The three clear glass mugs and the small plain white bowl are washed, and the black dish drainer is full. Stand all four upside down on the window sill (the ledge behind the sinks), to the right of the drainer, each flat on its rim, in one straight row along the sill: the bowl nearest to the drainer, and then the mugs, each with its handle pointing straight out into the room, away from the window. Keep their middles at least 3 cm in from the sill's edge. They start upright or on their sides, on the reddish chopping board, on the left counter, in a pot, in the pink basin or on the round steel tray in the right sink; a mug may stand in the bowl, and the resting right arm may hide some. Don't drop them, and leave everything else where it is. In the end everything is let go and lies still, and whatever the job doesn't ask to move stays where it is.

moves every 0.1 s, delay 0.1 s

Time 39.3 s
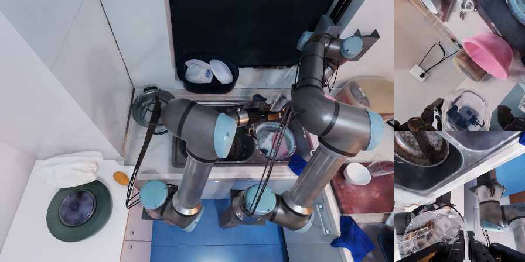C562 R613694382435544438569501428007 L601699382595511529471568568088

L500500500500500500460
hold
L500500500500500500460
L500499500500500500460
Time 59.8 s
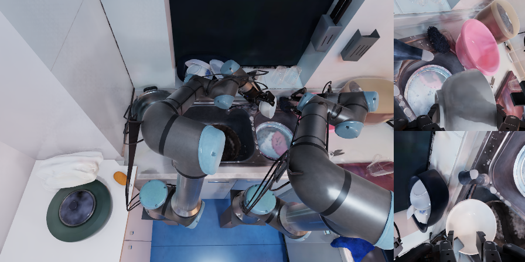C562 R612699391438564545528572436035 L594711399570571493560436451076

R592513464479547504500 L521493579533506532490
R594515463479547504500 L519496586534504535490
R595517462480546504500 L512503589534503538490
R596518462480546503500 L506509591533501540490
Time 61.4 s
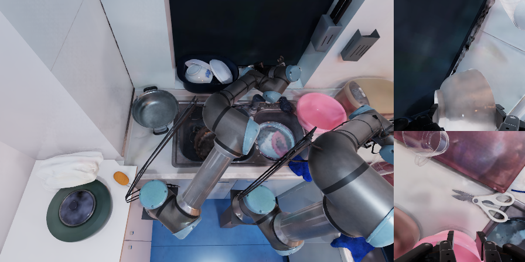C562 R703718350504595531409517462035 L589732473463564567541576450076

R584528461479549504500 L494527510504499516490
R581529462479550504500 L497523505502500510490
R570528467479548504500 L499517502501500505490
R559526471480546504500 L500511501
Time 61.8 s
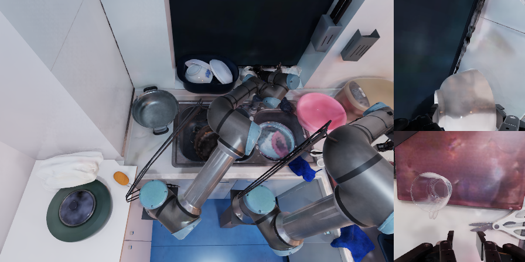C562 R723724340509599511400509500035 L588738475455557569532582453075

R541525479485534503500 L500507500
R527525486490524502500 L501504500
R515519491494514501500 L501503500
R508514495497508500500 L501503500
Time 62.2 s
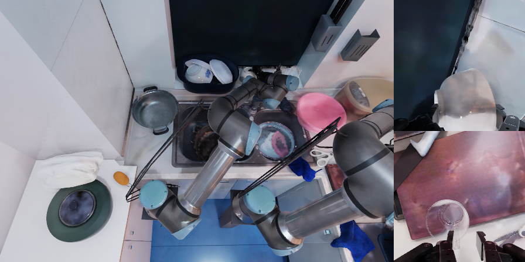C562 R732729335507600498403508524035 L588739476455556569532583453075

R504508497498504500500 L501503500
R502505499 L501503499
R502502499 L501502499
R501501500
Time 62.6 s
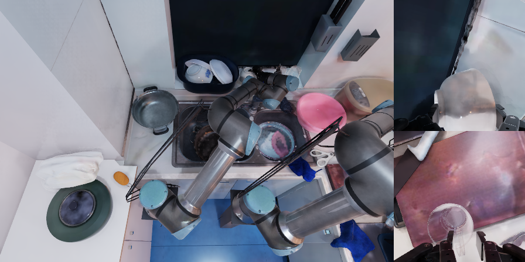C562 R733732334507600496405508529035 L588740476455556569531583453075

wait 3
L500502500
L499503500
L499504500
L499504500
L499504500
L499505500
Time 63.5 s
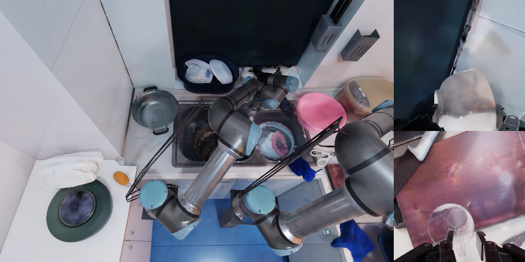C562 R733732334507600495405508529035 L588741475455556569531583453075

L500505500
L500504500
L500504500
L500504500
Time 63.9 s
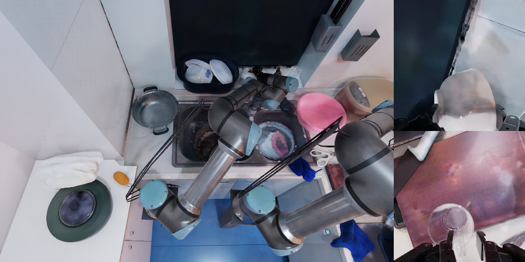C562 R733732334507600495405508529035 L588742475455556569531583453075

L500504500
L500504500
L500504500
L499504500
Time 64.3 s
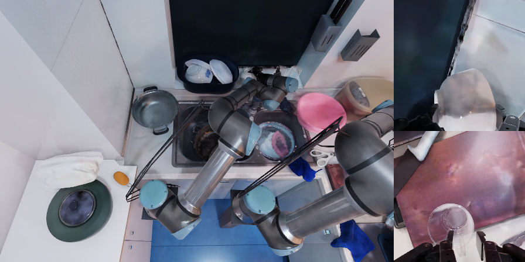C562 R733732334507600495405508529035 L588742475455556569531583453075

L499505500
L499504500
L499504500
L500503500
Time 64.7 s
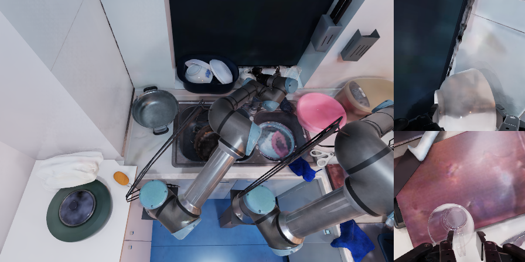C562 R733732334507600495405508529035 L588743475455556569531583453075

L500504500
L500504500
L500504500
L500500500
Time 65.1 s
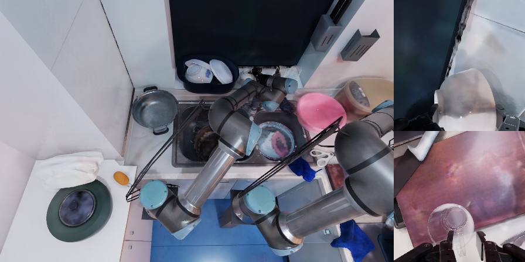C562 R733732334507600495405508529035 L588744476455556569531583453075

hold
L500499500
L500498500
L500497500
L501496500
L501495500
L501495501
L501495501
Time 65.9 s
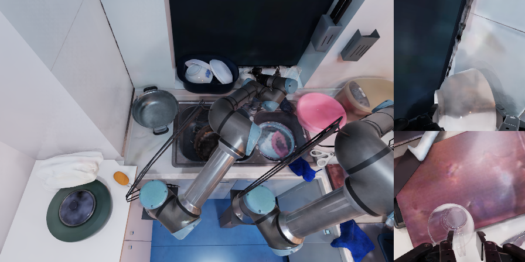C562 R733732334507600495405508529035 L588744475454556569531583453075

L501495501
L501495501
L500496501
R498503500500502500500 L500496500501500500514
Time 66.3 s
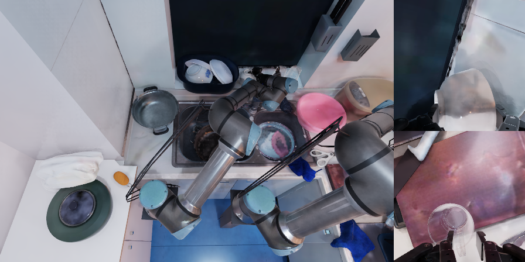C562 R733732334507600495405508529035 L588743476455556569531583453075

R496505500500503500500 L500497500501500500506
R492513499499507500500 L500497500501500500506
R489520499499509500500 L500497500500500500506
R490528498498508500500 L501498498
